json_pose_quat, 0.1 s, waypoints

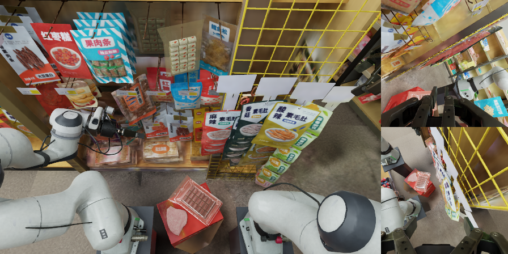R 275 -433 1212, 14 29 -95, 91 -42 0, 88. L 336 228 783, -6 -94 -34, -48 -27 83, 18. Camera -152 18 1682, 51 -1 -86, 0 -100 1
{"right": {"position": [0.275, -0.433, 1.212], "rotation": [0.088, -0.832, -0.531, -0.137], "gripper": 0.088}, "left": {"position": [0.336, 0.228, 0.783], "rotation": [0.564, 0.787, -0.221, 0.121], "gripper": 0.018}}

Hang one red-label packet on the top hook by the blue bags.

{"right": {"position": [0.263, -0.352, 1.225], "rotation": [0.107, -0.773, -0.610, -0.139]}, "left": {"position": [0.321, 0.208, 0.719], "rotation": [0.575, 0.780, -0.218, 0.120]}}
